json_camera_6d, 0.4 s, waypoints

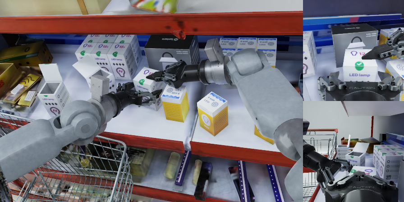R -9 -71 919, -86 4 51, 33 -71 62, 0. L -7 -45 964, 57 -31 76, 82 27 -51, 94. Camera 704, -19 -70 -69
{"right": {"position": [-0.009, -0.071, 0.919], "rotation": [-0.385, -0.707, -0.594, 0.334, -0.706, 0.625], "gripper": 0.000}, "left": {"position": [-0.007, -0.045, 0.964], "rotation": [0.046, -0.911, -0.409, 0.818, 0.270, -0.508], "gripper": 0.094}}

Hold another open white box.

{"right": {"position": [-0.004, -0.081, 0.907], "rotation": [-0.388, -0.709, -0.590, 0.336, -0.704, 0.625], "gripper": 0.001}, "left": {"position": [-0.006, -0.047, 0.963], "rotation": [0.044, -0.911, -0.409, 0.818, 0.268, -0.509], "gripper": 0.096}}
